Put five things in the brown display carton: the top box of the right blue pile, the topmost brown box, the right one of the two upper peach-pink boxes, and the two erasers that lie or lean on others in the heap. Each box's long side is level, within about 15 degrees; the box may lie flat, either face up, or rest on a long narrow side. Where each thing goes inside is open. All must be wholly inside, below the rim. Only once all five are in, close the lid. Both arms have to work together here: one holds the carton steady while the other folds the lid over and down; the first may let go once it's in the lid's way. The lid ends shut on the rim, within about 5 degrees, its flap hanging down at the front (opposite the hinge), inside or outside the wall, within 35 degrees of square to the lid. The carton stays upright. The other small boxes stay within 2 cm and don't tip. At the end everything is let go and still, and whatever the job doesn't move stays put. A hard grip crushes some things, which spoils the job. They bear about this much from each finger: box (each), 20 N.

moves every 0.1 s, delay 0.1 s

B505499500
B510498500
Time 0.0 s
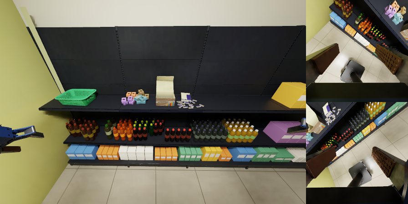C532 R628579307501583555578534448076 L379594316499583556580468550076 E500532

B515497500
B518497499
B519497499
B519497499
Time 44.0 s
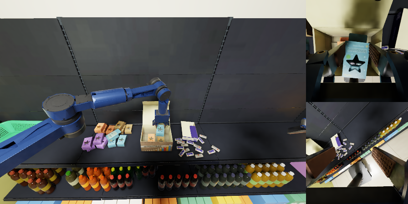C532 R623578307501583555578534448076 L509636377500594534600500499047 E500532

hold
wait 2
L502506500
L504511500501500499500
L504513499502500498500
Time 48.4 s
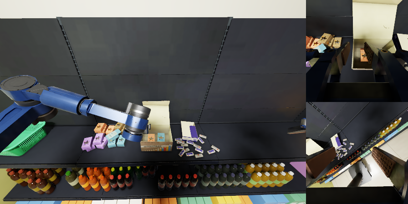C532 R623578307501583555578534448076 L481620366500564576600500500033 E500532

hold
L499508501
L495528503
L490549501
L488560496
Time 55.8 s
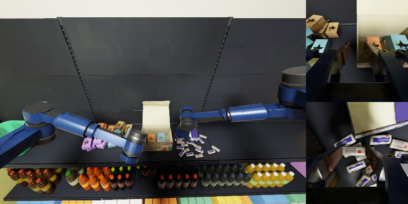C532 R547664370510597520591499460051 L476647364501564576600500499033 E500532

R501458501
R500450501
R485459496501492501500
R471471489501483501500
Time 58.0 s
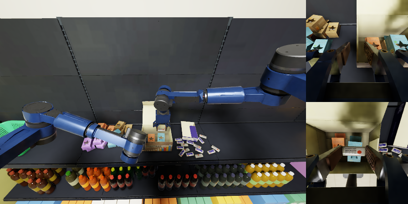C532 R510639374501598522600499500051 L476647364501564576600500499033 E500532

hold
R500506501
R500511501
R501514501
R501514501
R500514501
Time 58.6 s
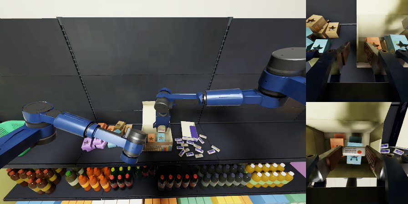C532 R510643375501597522600500500051 L476647364501564576600500499033 E500532

R500514501
R501514500
R501514500
R500509500
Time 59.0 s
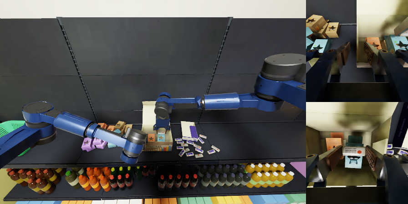C532 R510649376501597522600500500051 L476647364501564576600500499033 E500532

R500506500
R500505501
R500503500501501500514
R500501499501501500511
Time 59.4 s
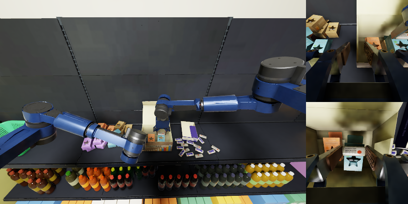C532 R511651376501597523600500498053 L476647364501564576600500499033 E500532

R500501500500500500507
hold
hold
hold
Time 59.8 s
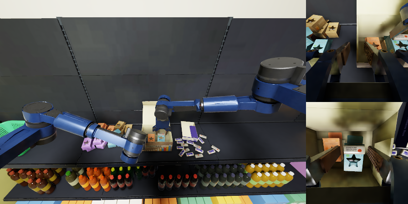C532 R510651376501597523600500499060 L476647364501564576600500499033 E500532

R500480500
R500460500
R516461496501491498507
R533469491502483496507
R539472491503483495505
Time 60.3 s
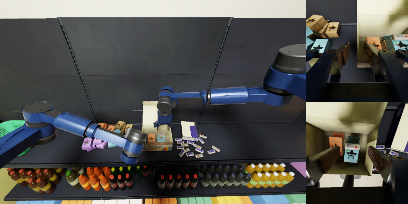C532 R517637373501597524599496512065 L476647364501564576600500499033 E500532

R539472491503484495500
R539472490502483495500
R539471490502483495500
R522483495501492498500
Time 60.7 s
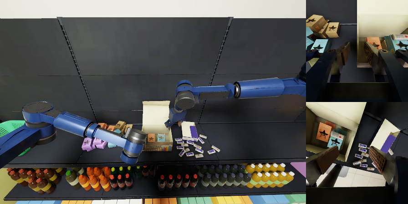C532 R534625368502596527591487539066 L476647364501564576600500499033 E500532

R506496501
hold
hold
hold
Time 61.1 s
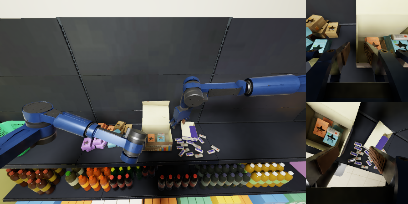C532 R536624368502596528591487539066 L476647364501564576600500499033 E500532

R503508498501498499500
R511529492501494496500
R518551481501490494500
R518561470501486495500
R514558462500485496500
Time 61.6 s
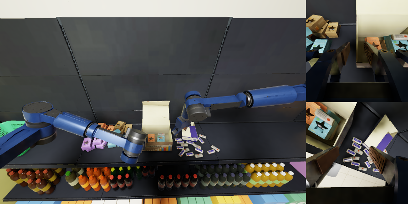C532 R540639362504595531585481549066 L476647364501564576600500499033 E500532

R509545462499488498500
R504527473499492500500
R503510490500497500500
R501502498
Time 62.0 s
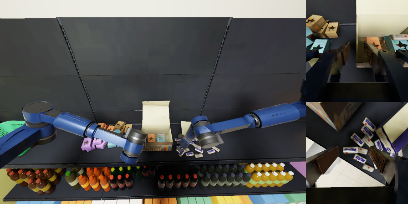C532 R544655350501595531576479562066 L476647364501564576600500499033 E500532

hold
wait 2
R501506499
R501512499
R502514498
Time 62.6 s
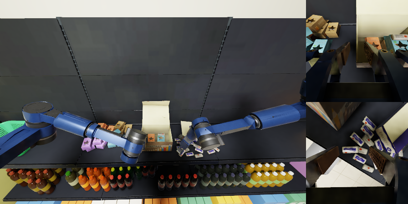C532 R544656350501595531575478562066 L476647364501564576600500499033 E500532

R501514497499501500500
R501514497
R501513498
R501513499
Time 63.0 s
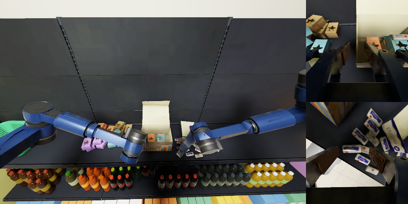C532 R544662349501595531576479562066 L476647364501564576600500499033 E500532

R500514499
R500511499
R500505499500501500495
R500501500500501500495
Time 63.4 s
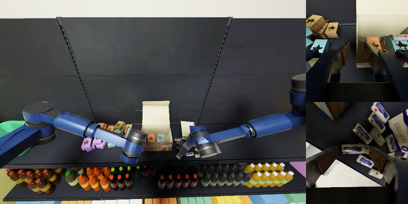C532 R544667348501595531576479561065 L476647364501564576600500499033 E500532

R500500500500500500495
R500500500500500500495
R500500500500500500495
R500500500500500500495
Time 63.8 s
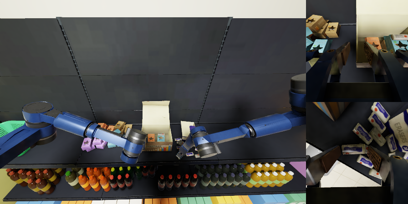C532 R544667349501595531576479561059 L476647364501564576600500499033 E500532

R500500500500500500495
R500500500500500500495
R500500500500500500495
R500500500500500500495
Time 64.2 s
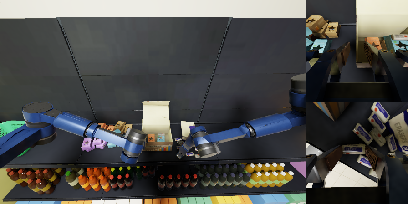C532 R544667349501595531576479561052 L476647364501564576600500499033 E500532

R500500500500500500495
R500500500500500500495
R500500500500500499495
R500500500500500500507
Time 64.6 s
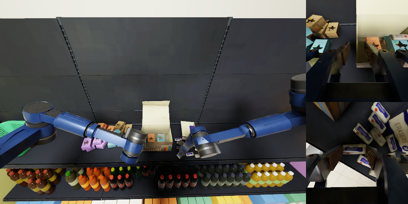C532 R544667348502595531576479561049 L476647364501564576600500499033 E500532

hold
R500486500
R500472500
R500457502
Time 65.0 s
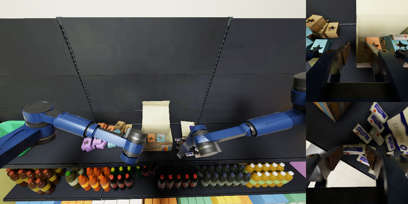C532 R544662348502595530577479561049 L476647364501564576600500499033 E500532

R500447502
R484457506500508502500
R469470510499516504500
R463475508499516505500
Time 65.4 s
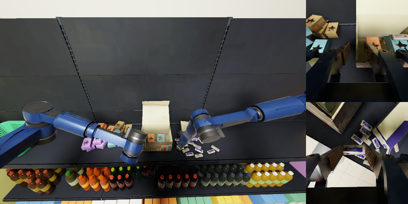C532 R538644350503596528584483551049 L476647364501564576600500499033 E500532

R463475507499517505500
R479486504499509503500
R494496502
hold
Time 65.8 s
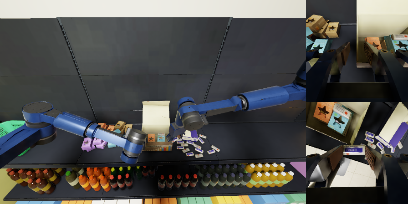C532 R529638352502596527592487538049 L476647364501564576600500499033 E500532

hold
hold
R496500503500503501500
R485501512499509503500
R473502522498516504500
